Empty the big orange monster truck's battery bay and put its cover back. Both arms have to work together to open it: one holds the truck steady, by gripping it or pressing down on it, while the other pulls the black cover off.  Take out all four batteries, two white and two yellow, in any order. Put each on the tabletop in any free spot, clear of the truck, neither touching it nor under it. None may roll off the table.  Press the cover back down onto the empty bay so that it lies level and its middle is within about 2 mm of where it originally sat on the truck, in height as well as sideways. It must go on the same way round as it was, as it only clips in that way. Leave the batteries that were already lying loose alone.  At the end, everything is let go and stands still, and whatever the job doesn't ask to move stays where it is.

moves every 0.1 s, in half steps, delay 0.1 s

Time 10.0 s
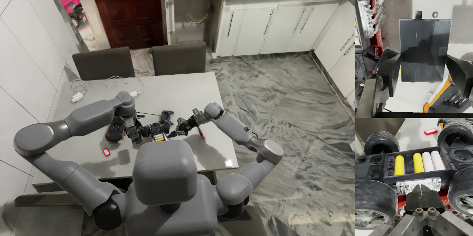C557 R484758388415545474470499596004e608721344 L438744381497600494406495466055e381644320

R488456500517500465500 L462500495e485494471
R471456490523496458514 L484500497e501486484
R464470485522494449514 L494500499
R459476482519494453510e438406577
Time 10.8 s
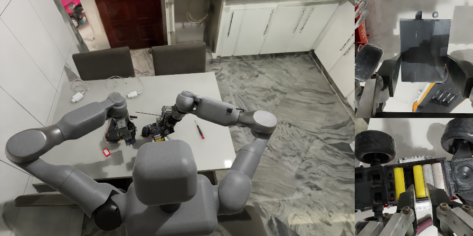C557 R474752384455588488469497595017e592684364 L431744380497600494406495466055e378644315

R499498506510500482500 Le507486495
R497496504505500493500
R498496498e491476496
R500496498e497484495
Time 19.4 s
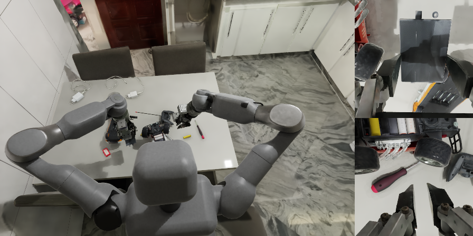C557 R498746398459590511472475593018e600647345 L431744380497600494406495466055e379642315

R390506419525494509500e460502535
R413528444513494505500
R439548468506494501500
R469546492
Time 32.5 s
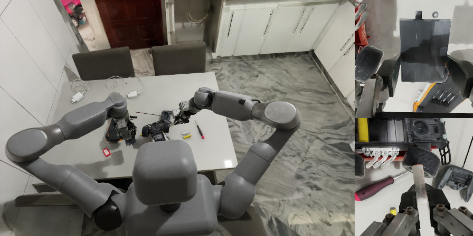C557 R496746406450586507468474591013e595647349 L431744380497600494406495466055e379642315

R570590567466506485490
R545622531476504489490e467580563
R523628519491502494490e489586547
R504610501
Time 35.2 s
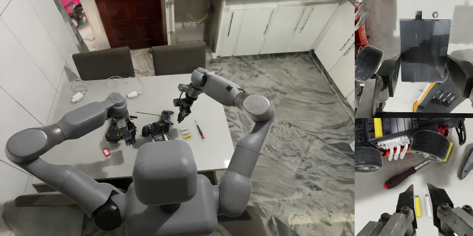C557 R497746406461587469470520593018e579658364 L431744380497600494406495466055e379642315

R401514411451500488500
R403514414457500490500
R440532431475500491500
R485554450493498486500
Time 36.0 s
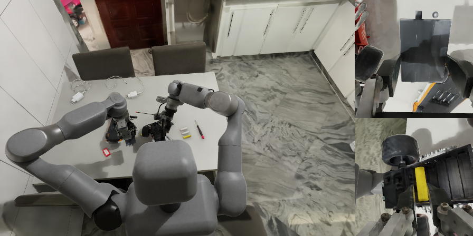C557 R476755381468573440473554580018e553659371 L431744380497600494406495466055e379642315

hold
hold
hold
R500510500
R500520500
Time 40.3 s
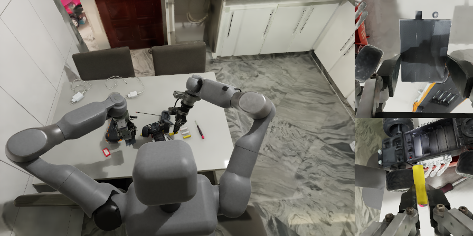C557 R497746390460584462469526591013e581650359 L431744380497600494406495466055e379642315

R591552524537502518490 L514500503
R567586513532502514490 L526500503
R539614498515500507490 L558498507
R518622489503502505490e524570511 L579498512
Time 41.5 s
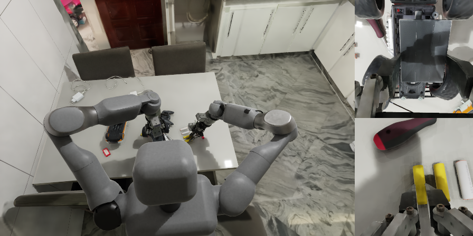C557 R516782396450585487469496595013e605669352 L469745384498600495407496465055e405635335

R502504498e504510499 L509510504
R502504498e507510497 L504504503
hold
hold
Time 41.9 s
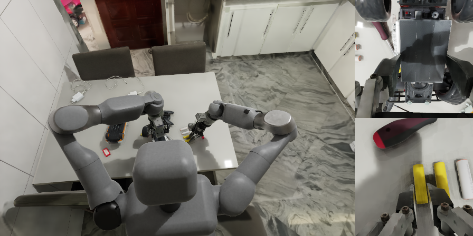C557 R516782396450586487469496595018e605670352 L471747384498600494407496465055e407636337

hold
R500486500 L502510500
R502472500 L502520498
R503438505 L501528496
R507412505 L499530496
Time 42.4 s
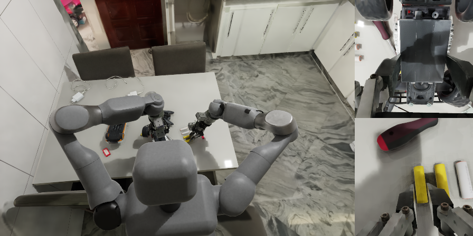C557 R517778395451586486468497595018e606669350 L472749385498600495407497464055e407636338

R512398513e530484463 L499524496
R518396514e530492463 L499520496e493522515
R515408515 L498514498e489522512
R517420516 L499510496
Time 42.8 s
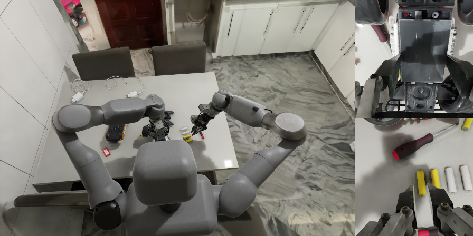C557 R520760396451586486468497595018e611665345 L472753385498600495407496464055e407639341

R514444513 L499508496
R510462510 L498508498
R505482505 L498504498
R501492504
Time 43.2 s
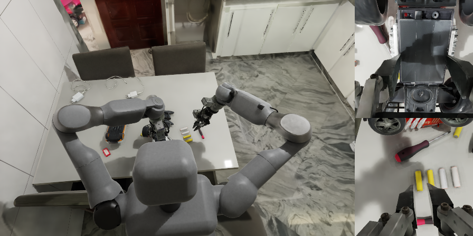C557 R522750397450586487468496595018e612663342 L472755384498600495407496464055e406640341

hold
hold
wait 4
L498500500498500502514
L498500500498500502512
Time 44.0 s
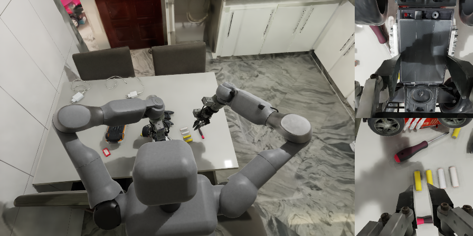C557 R522750398450586487468496595018e613663341 L472755384498600494407496464055e406640341

L500500500500500500510
hold
L500490500
L500478502
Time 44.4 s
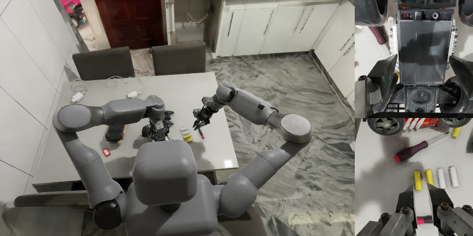C557 R522750398450586487468496595018e613663341 L472755384497600494407495465065e406640341

L502454502e486494487
L504438503e487488481
L505444505
L503458505
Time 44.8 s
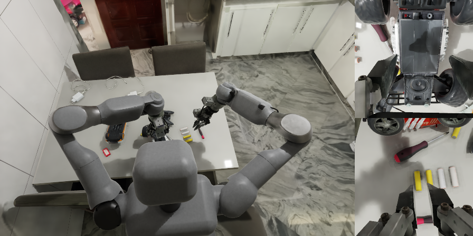C557 R522750398450586487468496595018e613663341 L471746384497600494407495464065e405639339

L502478502
L504490503
L502496500
hold
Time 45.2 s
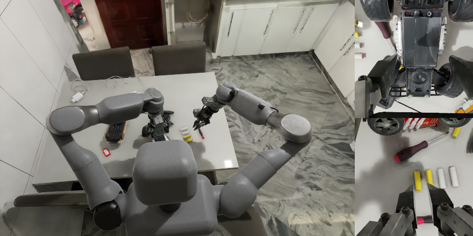C557 R522750398450586487468496595018e613663341 L472743384497600494407495464065e405637337

hold
hold
hold
hold
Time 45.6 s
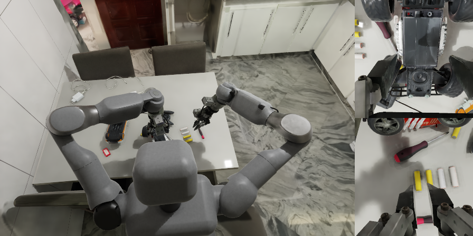C557 R522750398450586487468496595018e613663341 L472742384497600494407496464065e405637337

hold
hold
hold
hold
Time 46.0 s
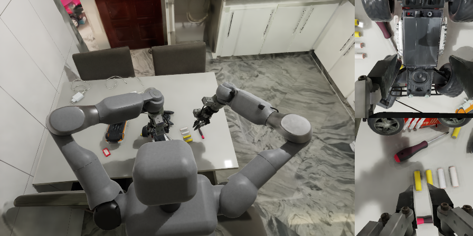C557 R522750398450586487468496595018e613663341 L472742384498600494407496464065e404637337

hold
hold
hold
hold
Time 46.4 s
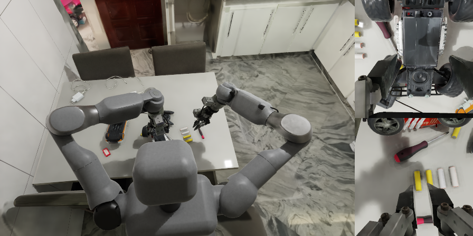C557 R522750398450586487468496595018e613663341 L472742384498600494407496464065e404637337

done
